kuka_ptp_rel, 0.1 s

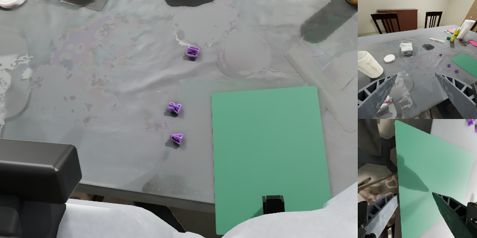R joints -17 -41 -78 -136 48 45 -71, 140 -199 2, 53 7 -85, 84 12 53, 63. L joints -1 56 5 -129 -62 25 -45, 247 397 296, 74 -31 -59, -38 -92 1, 82. Camera 14 -180 858, 33 21 -92, 13 -98 -17

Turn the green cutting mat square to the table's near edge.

R: PTP_REL {A1 0.12, A2 0.03, A3 -0.25, A4 0.03, A5 -0.44, A6 -0.46, A7 -0.09}
R: GRIP(21.5)
L: GRIP(82.6)
